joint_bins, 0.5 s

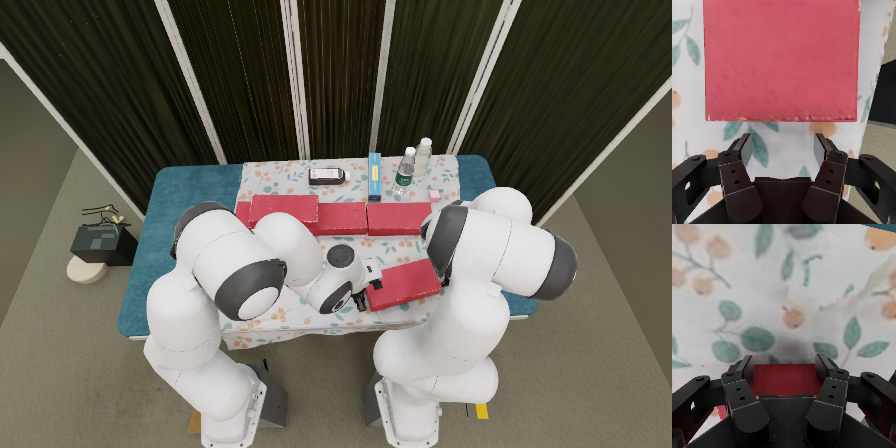R joints -16 8 -9 -154 23 151 -16, 339 -391 29, -6 22 -97, -96 -26 0, 60. L joints -36 16 -17 -152 -10 178 -13, 270 -121 22, 4 -19 -98, -96 -26 1, 59. Camera -142 -38 1136, 53 -1 -85, -1 -100 0

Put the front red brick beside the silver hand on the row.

133 119 130 119 127 129 136 180 118 129 135 138 131 119 122 178
